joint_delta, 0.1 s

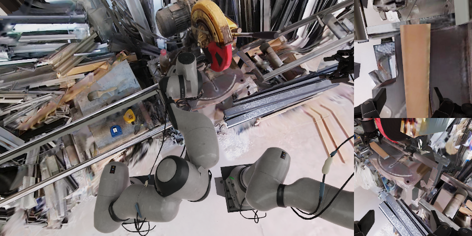R joints 53 -51 -84 -104 -6 98 -88, 429 -630 387, 36 61 -71, 86 -50 0, 89. L joints 79 -55 -103 -112 -61 112 -101, 483 -41 132, -1 0 -100, 98 21 -1, 76. Camera 25 39 1195, 29 -2 -96, -11 -99 -1

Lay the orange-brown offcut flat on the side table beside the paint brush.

R500500500500500500500501 L520484477509489516506501
